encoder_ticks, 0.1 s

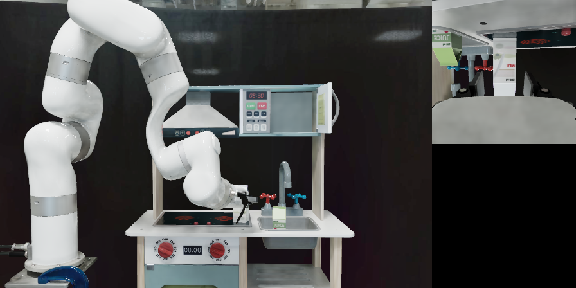R joints -9 15 6 35 96 69 21, 411 189 72, 28 92 -29, -96 30 0, 54. Camera 385 -857 269, -3 100 -4, 100 3 -1
1941,2215,2112,2448,3143,2828,2289,54

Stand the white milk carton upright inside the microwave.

1973,2248,2140,2475,3193,2800,2276,50
